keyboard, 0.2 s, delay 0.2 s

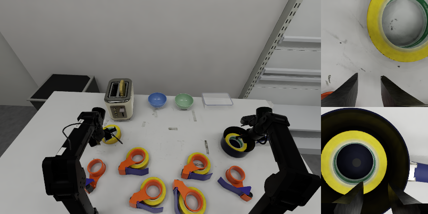R 472 695 442, 12 95 27, 98 -15 11, 31. L -296 725 435, -8 99 15, 86 -1 51, 28. Camera 802, 1 72 70, 100 -2 0

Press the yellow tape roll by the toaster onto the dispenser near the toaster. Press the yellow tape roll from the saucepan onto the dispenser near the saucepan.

R> z2 L> d6 f1 w12 i1 e2 j1 z11
